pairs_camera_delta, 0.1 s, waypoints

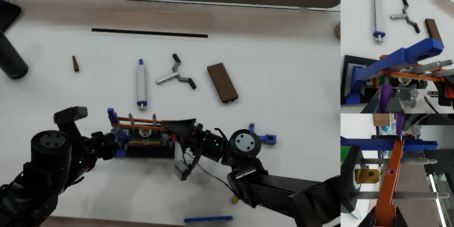R -9 30 702, -91 -37 17, 0 -42 -91, 18. L -133 51 669, 43 -38 82, 82 -22 -54, 11. Camera 765, 0 -42 -91

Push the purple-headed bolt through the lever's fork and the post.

R: position x=+1 y=+0 z=-1 rotation rx=+0.0 ry=-0.4 rz=+0.2 grip=-18 | L: position x=+0 y=-7 z=+3 rotation rx=+0.0 ry=-0.1 rz=-0.1 grip=-11
